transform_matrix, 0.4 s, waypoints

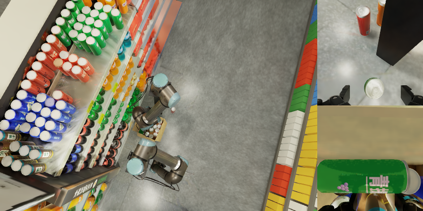R 89 -48 182, 12 -1 -99, -8 -100 0, 65. L -169 295 236, 30 22 -93, 60 -80 0, 87. Camera -128 179 2610, 6 -21 -98, -96 -27 0
right matrix: 0.989 -0.084 0.124 0.089 -0.083 -0.996 -0.014 -0.048 0.125 0.004 -0.992 0.182; gripper: 0.065
left matrix: 0.744 0.597 0.299 -0.169 0.555 -0.802 0.221 0.295 0.372 0.002 -0.928 0.236; gripper: 0.087

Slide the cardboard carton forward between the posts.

right matrix: 0.988 -0.079 0.133 0.067 -0.078 -0.997 -0.008 -0.047 0.133 -0.002 -0.991 0.253; gripper: 0.088
left matrix: 0.744 0.597 0.300 -0.169 0.555 -0.802 0.221 0.295 0.373 0.002 -0.928 0.235
